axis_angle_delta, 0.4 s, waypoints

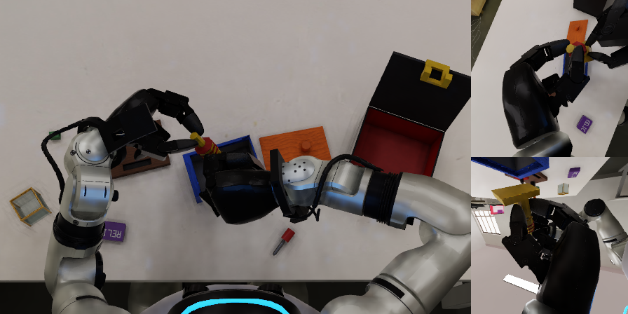R 263 6 105, 79 35 -51, -54 79 -30, 11, tips 6 76 128, 5 95 125, -40 44 61. L 288 46 158, -30 -90 -32, -95 27 13, 10, tips -1 -79 128, -1 -93 130, -41 -42 56. Camera 0 -15 874, 34 0 -94, -2 -100 -1

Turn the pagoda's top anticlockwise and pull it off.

right position: 0.0 0.0 0.0; rotation: 0.64 -0.38 0.67 0.1; gripper: 0.0; thumb: 0.0 -0.1 0.0; index: 0.0 0.1 0.0
left position: 0.9 1.9 3.0; rotation: 0.68 -0.48 0.55 1.0; gripper: 0.0; index: 0.0 0.0 0.0
